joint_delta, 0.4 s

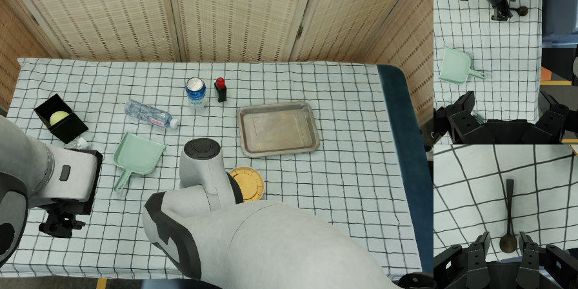R joints 32 17 5 -136 20 138 -13, 327 49 53, -33 7 -94, -21 -98 0, 41. L joints 0 -41 -1 -153 -1 113 45, 337 246 315, 2 -1 -100, -100 0 -2, 85. Camera 233 -17 858, 39 3 -92, 6 -100 -1

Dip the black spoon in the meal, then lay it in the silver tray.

R497528499505504521489501
